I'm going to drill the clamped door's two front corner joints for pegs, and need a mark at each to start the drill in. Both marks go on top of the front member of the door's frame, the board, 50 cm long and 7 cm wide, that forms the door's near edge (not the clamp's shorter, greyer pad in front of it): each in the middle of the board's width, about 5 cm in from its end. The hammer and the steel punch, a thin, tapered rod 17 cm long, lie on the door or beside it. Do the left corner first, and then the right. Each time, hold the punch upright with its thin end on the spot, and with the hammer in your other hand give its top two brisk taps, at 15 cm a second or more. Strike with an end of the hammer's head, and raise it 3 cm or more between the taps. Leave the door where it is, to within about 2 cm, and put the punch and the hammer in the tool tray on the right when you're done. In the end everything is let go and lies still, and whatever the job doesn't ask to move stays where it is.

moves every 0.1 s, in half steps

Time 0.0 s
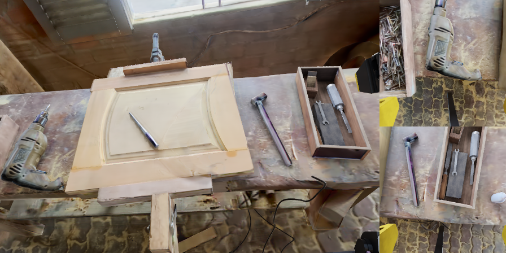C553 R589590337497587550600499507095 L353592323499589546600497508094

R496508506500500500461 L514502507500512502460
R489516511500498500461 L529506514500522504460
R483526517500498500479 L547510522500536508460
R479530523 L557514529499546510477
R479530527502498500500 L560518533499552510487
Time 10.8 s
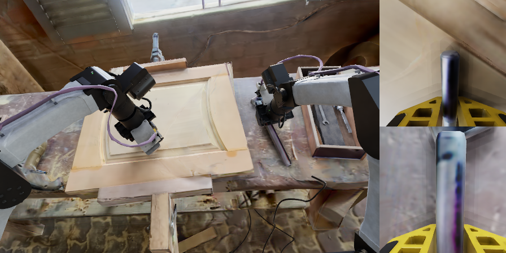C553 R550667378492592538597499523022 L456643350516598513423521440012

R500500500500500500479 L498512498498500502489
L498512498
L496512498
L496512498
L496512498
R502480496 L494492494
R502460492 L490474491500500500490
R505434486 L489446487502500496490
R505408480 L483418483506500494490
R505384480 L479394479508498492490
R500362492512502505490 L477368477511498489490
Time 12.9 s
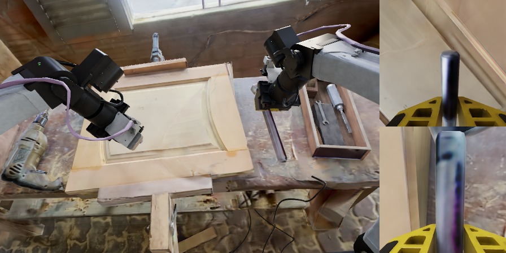C553 R540634362479594527598521506022 L449624339527595516445529422012

R410376497528496538490 L498394500516470453490
R410378497528496538490 L500394500516472453490
R406378497528496540490 L498398500516472453490
R406378497530496542490 L498396502516472453490
R404378497528498544490 L498398500516474453490
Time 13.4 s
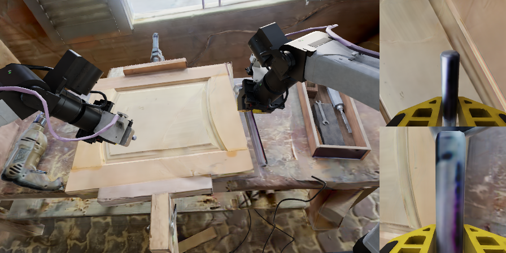C553 R526627356466591526594533506022 L446619336537590522464536414012

R400374499530498546490 L496396500517474451490
R398372501530498548490 L496396498517474451490
R421378512532498542490 L500402504518482457490
R421374510530498544490 L502402506518482457490
R415370508530498546490 L500404504518482457490
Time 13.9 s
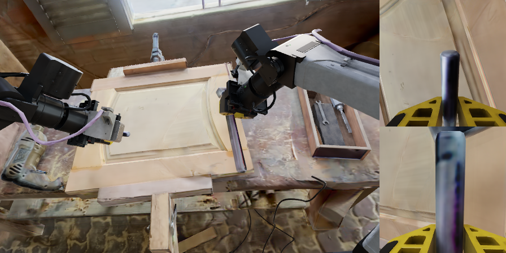C553 R514623351456587523589545503022 L444616334546584527482539410012

R404366501527498549490 L492404498516478455490
R416374504530496544490 L496404502518484459490
R414372502528496546490 L496398502520484457490
R414370500526496547490 L496398502520482455490
R406364495523498551490 L490402497518480453490
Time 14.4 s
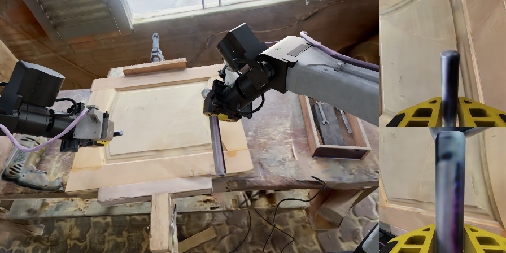C553 R503619346448583521585553500022 L442613331552579532496540408012

R420372502526496547490 L494402502520486457490
R416370498523494549490 L496398504522486455490
R414368496519494549490 L494398502522484453490
R428374502522496545490 L496406502520488461490
R416372496522494547490 L494400500522486457490
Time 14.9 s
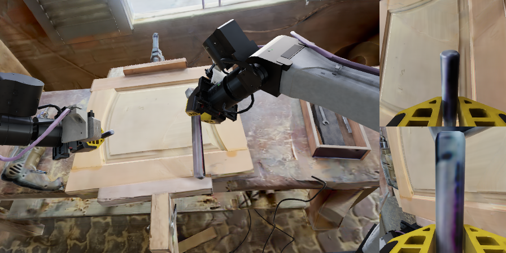C553 R492611341437576518577564496022 L439610329558572538512539409012

R410376489517492549490 L492396502522484453490
R403374483513492551490 L484400495521482451490
R418382492518492547490 L490398499522488457490
R418378490518492547490 L490396499524488455490
R417374488515492549490 L488398497524486453490
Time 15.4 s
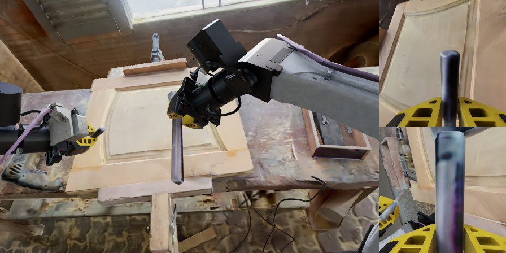C553 R482606335430570513570571491022 L436608327564563545526537411012

R409364481513492553490 L480404493521484449490
R421372486515490549490 L486402497522488455490
R421368480515490551490 L488398499524488453490
R421366478513490551490 L486400497525486451490
R413360471511492555490 L476406491523484449490
